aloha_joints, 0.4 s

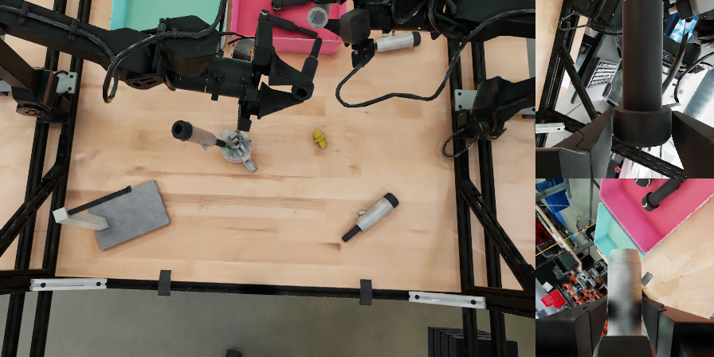R joints -19 69 47 -8 0 -59, 130 -100 218, 30 81 -51, -62 -24 -75, 30. L joints -5 95 66 18 -3 -112, -46 -60 279, -5 -98 -19, 38 -20 91, 34. Camera -309 -16 884, 20 0 -98, 4 -100 0
[-0.084, 1.656, 1.149, 0.319, -0.057, -1.960, 0.42, -0.324, 1.199, 0.818, -0.133, 0.003, -1.028, 0.37]

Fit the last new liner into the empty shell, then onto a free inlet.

[-0.010, 1.618, 1.110, 0.461, -0.037, -2.162, 0.00, -0.324, 1.199, 0.818, -0.133, 0.003, -1.028, 0.00]
